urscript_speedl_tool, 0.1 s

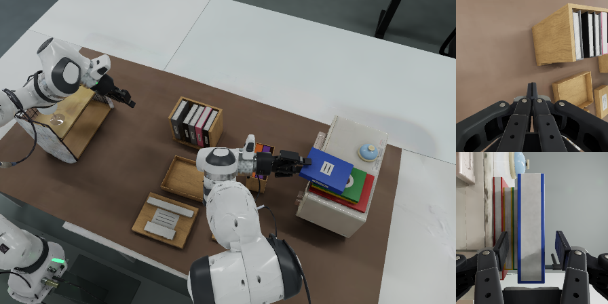R 249 934 489, 100 1 -6, 1 -100 -1, 54. L -364 988 780, 54 84 1, 75 -48 -46, 1. Camera 1189, 0 87 50, 100 0 0

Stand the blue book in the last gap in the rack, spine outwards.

speedl(in_tool([0.000, 0.000, 0.000, 0.00, 0.00, 0.00]), a=5) # right
rq_move(214) # right
speedl(in_tool([0.000, 0.000, 0.000, 0.00, 0.00, 0.00]), a=5) # left
rq_move(251) # left
